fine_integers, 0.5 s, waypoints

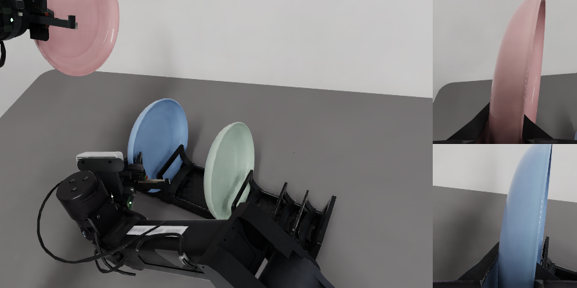R 397 191 113, 99 2 -16, 4 -99 11, 10. L 447 316 377, 91 4 -41, 0 -100 -8, 10. Camera -45 -35 632, 69 10 -71, 15 -99 0
39708,19099,11303,23449,1567,19887,1049,44672,31589,37709,-25783,649,-16671,1028

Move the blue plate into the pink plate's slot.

39096,19127,11316,23428,1576,19841,4113,44670,31582,37701,-25787,659,-16653,0
